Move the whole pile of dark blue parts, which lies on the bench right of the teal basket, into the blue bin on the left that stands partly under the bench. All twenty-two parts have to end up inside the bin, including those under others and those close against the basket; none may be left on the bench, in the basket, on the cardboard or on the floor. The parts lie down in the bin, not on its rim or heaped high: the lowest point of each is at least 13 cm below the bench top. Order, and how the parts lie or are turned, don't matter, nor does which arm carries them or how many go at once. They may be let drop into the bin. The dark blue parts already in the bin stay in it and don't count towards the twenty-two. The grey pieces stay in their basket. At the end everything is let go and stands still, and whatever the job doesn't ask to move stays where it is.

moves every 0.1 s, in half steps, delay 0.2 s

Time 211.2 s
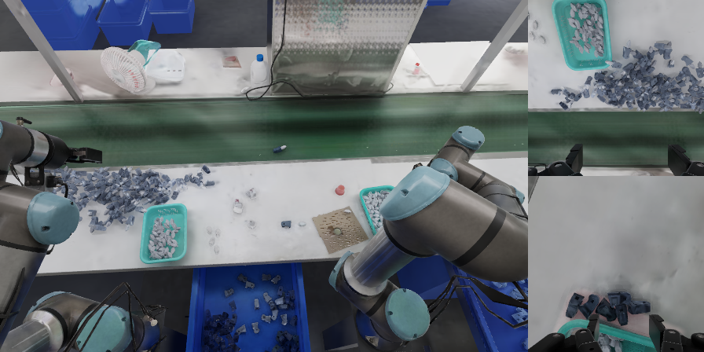C556 R643735383499600500541500409056 L381656368500588548400501498087

R505508503
R512516505
R516526507
R521532509
R519536507
R518540509
R512542505
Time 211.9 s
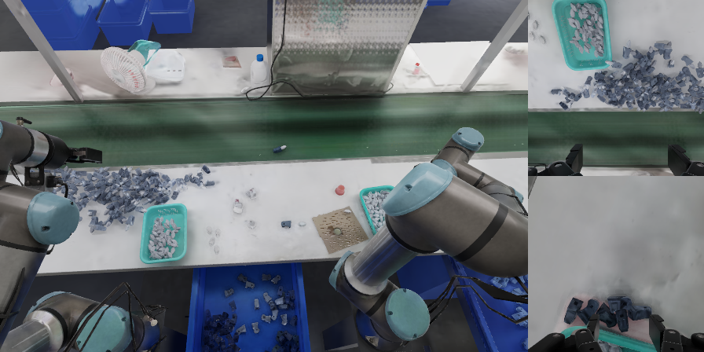C556 R645738384499600500541500409056 L381656368500588548400501498087

R508544504
R504546502
R503546500
R500546500
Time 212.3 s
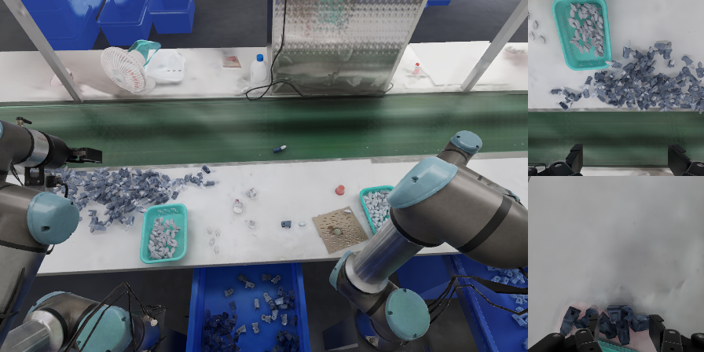C556 R646743385499600500541500409056 L381656368500588548400501498087

R500546500
R499546498
R499546498
R499546498
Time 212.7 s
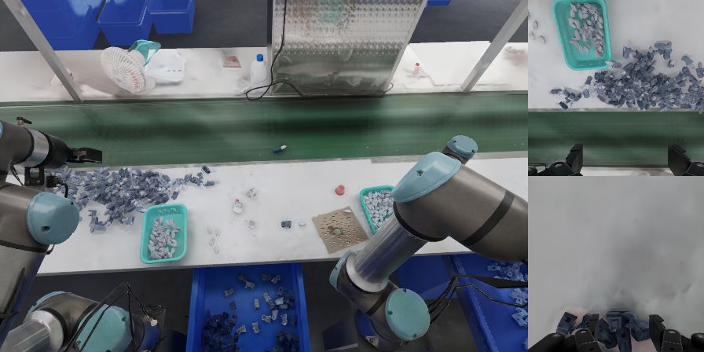C556 R646749385499600500541500409056 L381656368500588548400501498087

R499546498
R499546498
R500546500
R500540500
